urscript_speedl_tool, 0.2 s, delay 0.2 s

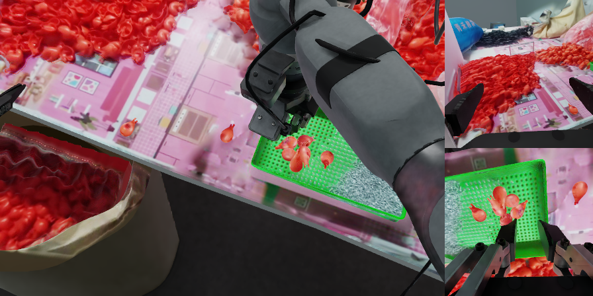R 93 889 378, 5 100 -1, -87 5 48, 29. L -308 780 426, 62 26 74, 77 -3 -64, 100. Camera 959, 0 93 36, 100 0 0

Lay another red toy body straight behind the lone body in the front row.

speedl(in_tool([-0.018, -0.034, 0.010, -0.04, 0.00, 0.21]), a=5) # right
rq_move(181) # right
speedl(in_tool([0.000, 0.000, 0.000, 0.00, 0.00, 0.00]), a=5) # left
rq_move(0) # left
